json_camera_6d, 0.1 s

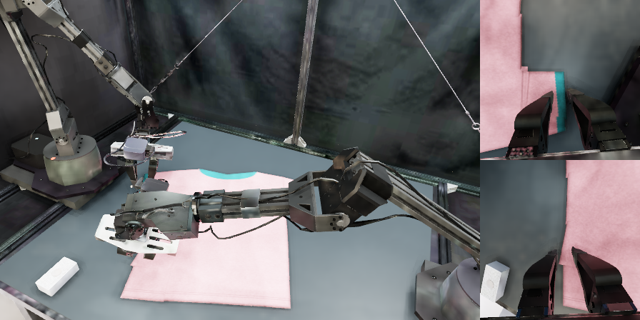R -213 195 710, -24 50 83, 96 25 12, 19. L -256 66 893, -9 97 21, -99 -6 -13, 19. Camera 588, 2 -82 -57
{"right": {"position": [-0.213, 0.195, 0.710], "rotation": [0.145, -0.830, 0.539, 0.961, 0.248, 0.124], "gripper": 0.019}, "left": {"position": [-0.256, 0.066, 0.893], "rotation": [0.114, 0.222, -0.968, -0.990, -0.061, -0.131], "gripper": 0.019}}

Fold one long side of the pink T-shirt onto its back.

{"right": {"position": [-0.207, 0.209, 0.721], "rotation": [0.143, -0.827, 0.544, 0.967, 0.233, 0.100], "gripper": 0.000}, "left": {"position": [-0.257, 0.065, 0.894], "rotation": [0.114, 0.222, -0.968, -0.989, -0.063, -0.131], "gripper": 0.005}}
